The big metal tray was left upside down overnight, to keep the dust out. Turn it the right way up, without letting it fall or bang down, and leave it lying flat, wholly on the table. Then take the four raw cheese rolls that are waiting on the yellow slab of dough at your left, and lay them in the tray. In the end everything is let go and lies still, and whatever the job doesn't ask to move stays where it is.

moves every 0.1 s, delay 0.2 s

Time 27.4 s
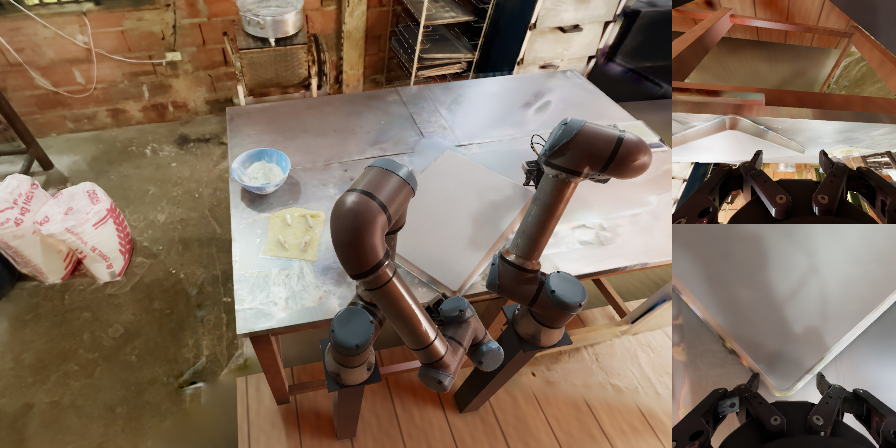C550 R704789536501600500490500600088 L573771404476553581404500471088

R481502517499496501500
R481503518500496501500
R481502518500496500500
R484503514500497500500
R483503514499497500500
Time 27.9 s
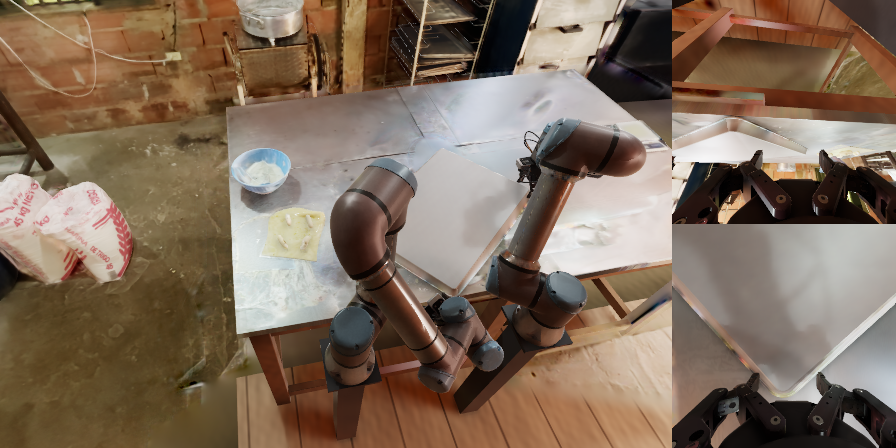C550 R699789541500600500487500599088 L573771404476553581404500471088

R483503514499497500500
R482502515499496501500
R481502516499496501500
R480502516500496501500
R480502516500496501500
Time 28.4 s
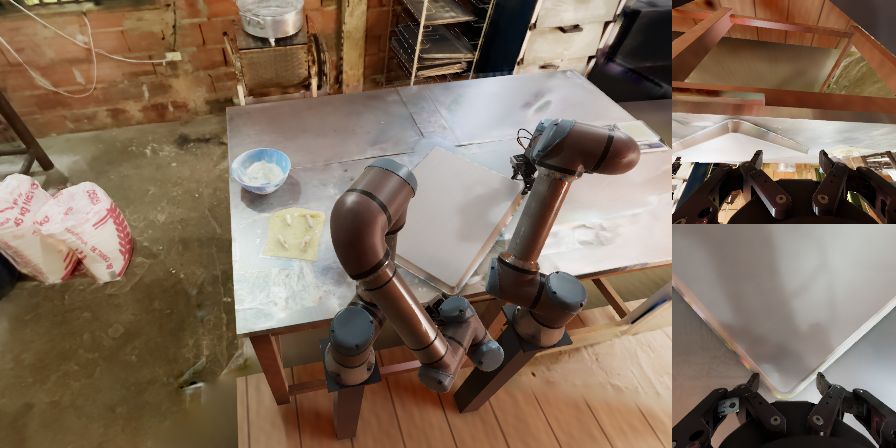C550 R694789546501600500483500599088 L573771404476553581404500471088

R480503516500496500500
R483503513499497500500
R483503513499497500500
R482503513499497500500
R481503514499496500500
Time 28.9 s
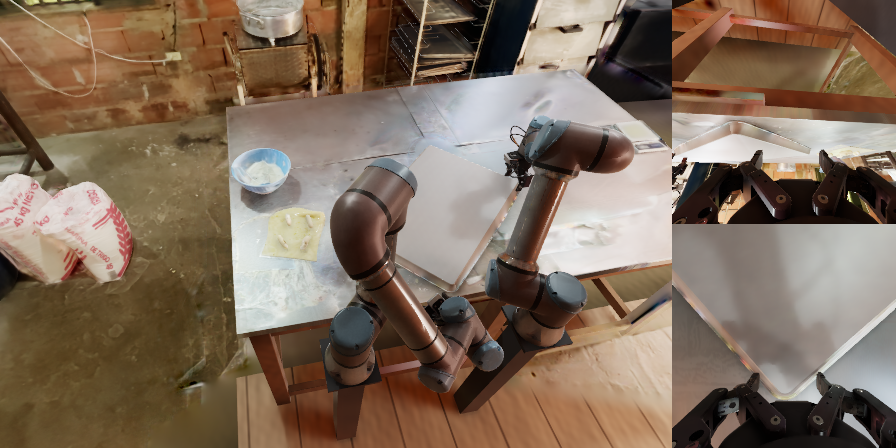C550 R689789550500600500479500598088 L573771404476553581404500471088

R480502515500496501500
R479502515500496501500
R479502515500496501500
R500500500500500500500
R500500500
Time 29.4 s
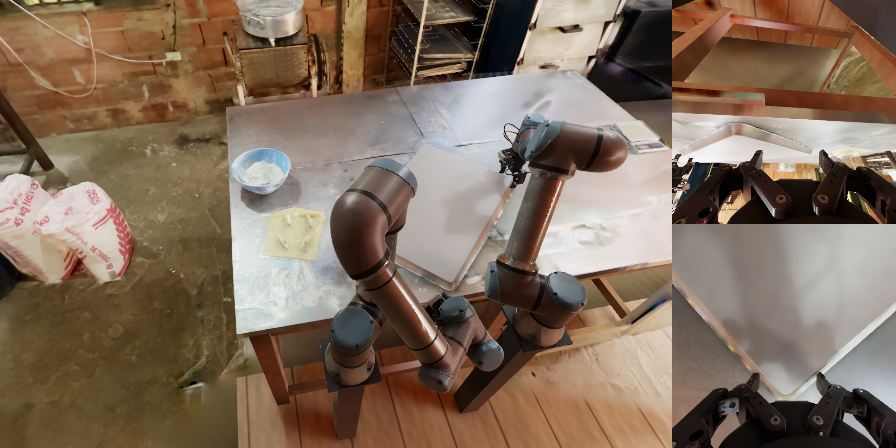C550 R685788554500600500476500597088 L573771404476553581404500471088

R503501497
R503501497
R502500498
hold
hold
